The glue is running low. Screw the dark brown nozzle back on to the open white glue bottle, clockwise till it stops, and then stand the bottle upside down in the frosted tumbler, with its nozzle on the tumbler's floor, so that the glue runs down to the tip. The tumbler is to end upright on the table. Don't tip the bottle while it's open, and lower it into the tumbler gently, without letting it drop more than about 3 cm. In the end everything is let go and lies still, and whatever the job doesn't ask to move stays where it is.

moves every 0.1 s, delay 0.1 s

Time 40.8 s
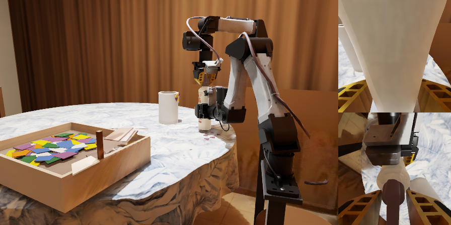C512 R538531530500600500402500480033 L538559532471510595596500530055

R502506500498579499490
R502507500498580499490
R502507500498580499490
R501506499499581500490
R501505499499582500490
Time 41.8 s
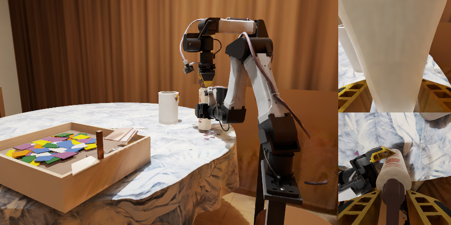C512 R540533529501600500501500600033 L538559532471510595596501529055

hold
R499500500500503500490
hold
R499498500499507500490
R499496499499511500490
R498493499499514501490
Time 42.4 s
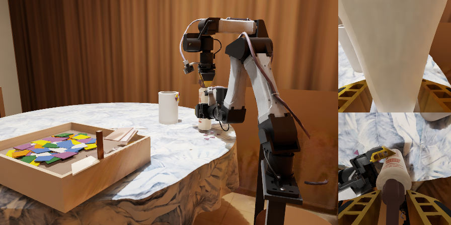C512 R540533529501600500498500600033 L538559532472510595596501529055

R498491499499516501490
R498492500499513502490
R498492500499512502490
R498492499499511503490
R497492499499511503490
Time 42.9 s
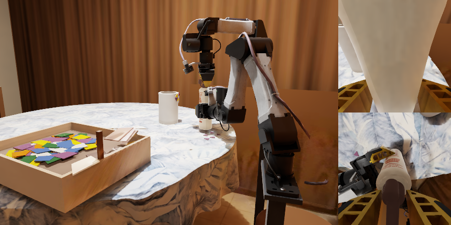C512 R540533529503600501503499600033 L539559532472510596596499528055

R497492499499511503490 L498500500
R497492499499511503490 L498500500
R497492499499511504490 L498500500
R497492499498511504490 L497500500
R497492499499511503490 L497500500
R498492499499511503490 L497500500
R497492499499511503490 L497500500
R497492499498511504490 L497500500
R497492499498511504490 L497500500
R498492499499511503490 L497500500
R498492500499511503490 L497500500
R498492499499511503490 L498500500
R497492499499510504490 L498500500
R497492499498511504490 L498500500
R498492499499511503490 L498500500
R498492500499511503490 L498500500
R498492499499511503490 L498500500
R497492499499511504490 L498500500
R497492499498511504490 L498500500
R497492499499511503490 L498500500
R498492499499511503490 L498500500
R498496500499507502529
R499500500499503500529
R499491500499503503524
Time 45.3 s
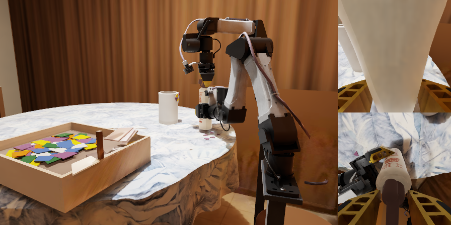C512 R540533529503600501505499600049 L538559532470510595595500530055

R499482499498501507500 L505500502501504500490
R493469498497498512500 L507490503502506501490
R489459497496495516500 L508481504502506504490
R483456497496490518500 L508474504500506511490
R480459497498486518500 L509467504498507519490
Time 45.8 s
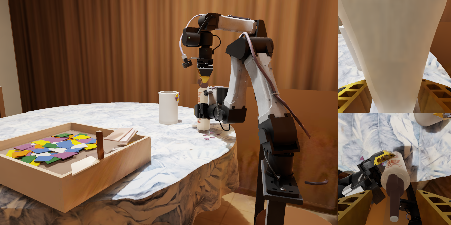C512 R536526528494600498503502600061 L537559531467511594594503533055

R482467498499486515500 L509462504497507524490
R485476500500487511500 L508457504498508527490
R489490501501491505522 L508456505499508528490
R493500501502494501522 L509456506501509528490
R494510500502496497511 L509458506497510541490
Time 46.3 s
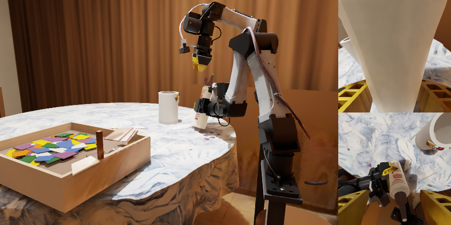C512 R530517528480598494489504599077 L537557531467517593591533527055

R494515500502497496500 L508460506493511554490
R492520499502497494500 L508462506489512564490
R492523499502498493500 L509463506487512569490
R494517500502498495500 L509463506493511551490
R494515500502498496500 L509463506494510548490
